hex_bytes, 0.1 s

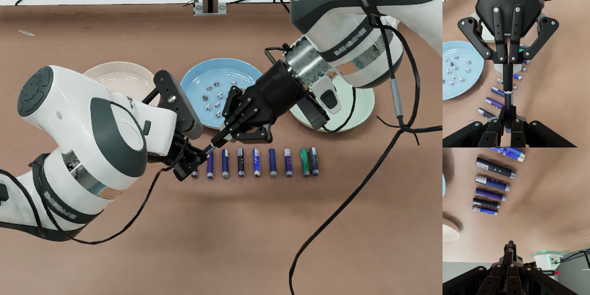R 3 713 490, -72 60 -34, 40 -4 -91, 3. L -37 737 471, 55 80 26, 43 -1 -90, 12. Camera 854, 1 83 55, 100 -1 0

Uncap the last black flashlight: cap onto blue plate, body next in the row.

8018047FC7FF7FC58EFFF800800800800800800FFF
